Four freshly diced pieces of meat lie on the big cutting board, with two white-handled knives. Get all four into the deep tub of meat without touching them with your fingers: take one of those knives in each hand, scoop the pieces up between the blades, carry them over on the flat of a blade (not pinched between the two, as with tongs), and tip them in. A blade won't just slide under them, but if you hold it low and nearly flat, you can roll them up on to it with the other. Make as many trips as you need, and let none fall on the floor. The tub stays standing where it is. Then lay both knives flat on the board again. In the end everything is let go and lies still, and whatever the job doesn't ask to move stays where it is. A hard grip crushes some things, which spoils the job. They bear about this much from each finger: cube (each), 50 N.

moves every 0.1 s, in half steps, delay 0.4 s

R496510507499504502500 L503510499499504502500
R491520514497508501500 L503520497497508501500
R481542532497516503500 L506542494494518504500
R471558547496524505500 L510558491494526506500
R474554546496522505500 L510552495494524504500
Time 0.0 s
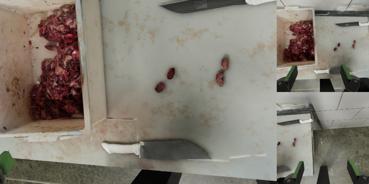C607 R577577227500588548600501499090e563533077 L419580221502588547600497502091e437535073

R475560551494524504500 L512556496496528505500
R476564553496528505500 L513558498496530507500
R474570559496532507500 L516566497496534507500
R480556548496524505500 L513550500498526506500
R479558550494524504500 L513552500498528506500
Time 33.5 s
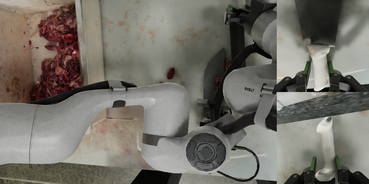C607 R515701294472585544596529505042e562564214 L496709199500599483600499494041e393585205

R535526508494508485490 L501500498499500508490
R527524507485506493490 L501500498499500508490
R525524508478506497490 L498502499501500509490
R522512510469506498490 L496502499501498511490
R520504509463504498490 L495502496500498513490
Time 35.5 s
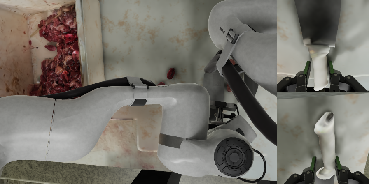C607 R522708293493600496600507501042e544563212 L495709198485598484599513492041e402582210

R497462501499492540490
R494466500499490546490
R492472499502488549490
R486478497502488549490
R482486496502488549490e592522508
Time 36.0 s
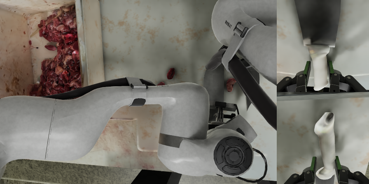C607 R520706294485599495599515504042e548562213 L495709198487598483599512493041e401584209

R478492497502488549490e584536507
R474494495500488549490
R481496500501492536490
R484498503499494527490
R484502503497496520490
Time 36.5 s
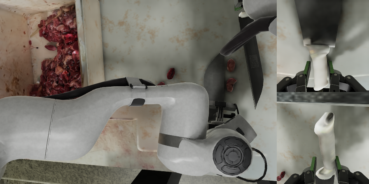C607 R516702296453588496587547514042e567564215 L495709198487598483599512493041e401585209

R480502502498496518490
R483502501497496514490
R487504500497498509490
R492506499496498507490
R494502498496498505490
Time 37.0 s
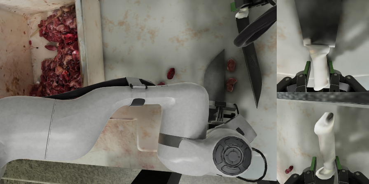C607 R512702296439579495577561518042e575570216 L495709198487598483599512493041e401585209

R499500497494498504490
R501498496494500504490
R503496497495500503490
R504496495
R504496495
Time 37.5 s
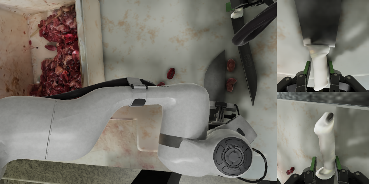C607 R510704296436577495575563520042e576573216 L496709198487598484599512493041e401585209

R504496495
R505498497
R507500498
R505500497
R505502497
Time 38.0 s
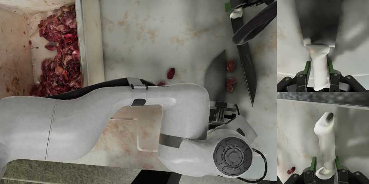C607 R510703296436576494574564519042e576574216 L496709198487598484599512492041e401585209

R503502499
hold
hold
hold
hold
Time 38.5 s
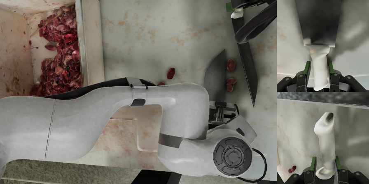C607 R510703296435576494574565518042e577573216 L495709198487598484599512492041e401584209

R512498489504510501490 L501500498499500504490
R523498480508520503490 L501500498499500508490
R541496467513532504490 L501498498498500512490
R551488454520538504490 L502496501499498516490
R544482451518532504490 L505496504498496518490
R533478452515522501490 L508494503500494519490e537514515
R514480465511510499490 L508496503499494515490e528518511
R497484478509504497490 L511496499498492512490
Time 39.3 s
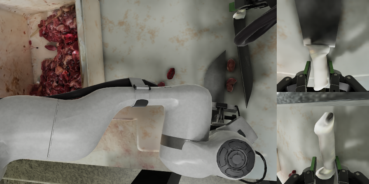C607 R514705295433574506574566509042e581573215 L494709197482597484598516490041e403584210

R487486487509502497490 L511500498496490507490
R484488492510502495490 L512502496494490504490
R480484496514506496490 L512502496495490503490
R480482496518508498490 L513502494493490502490
R480478497517508499490 L513500494494490500490e494532500
